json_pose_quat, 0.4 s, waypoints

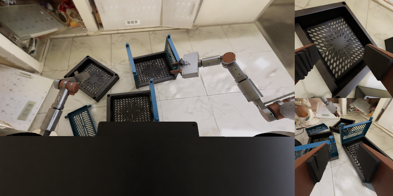R 600 -159 323, 15 85 -51, 98 -17 0, 44. L 628 481 171, 62 6 -78, 34 -92 21, 72. Base. Head 0 68. Camera 154 -1 941, 37 1 -93, 0 -100 0
{"right": {"position": [0.600, -0.159, 0.323], "rotation": [0.320, -0.666, -0.557, -0.379], "gripper": 0.044}, "left": {"position": [0.628, 0.481, 0.171], "rotation": [0.041, 0.921, 0.202, 0.329], "gripper": 0.072}, "base": [0.000, 0.000, 0.000], "head": [0.000, 1.188]}

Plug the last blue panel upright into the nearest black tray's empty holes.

{"right": {"rotation": [0.318, -0.665, -0.559, -0.380]}, "left": {"position": [0.590, 0.490, 0.149], "rotation": [0.067, 0.877, 0.407, 0.246]}, "head": [0.000, 1.186]}
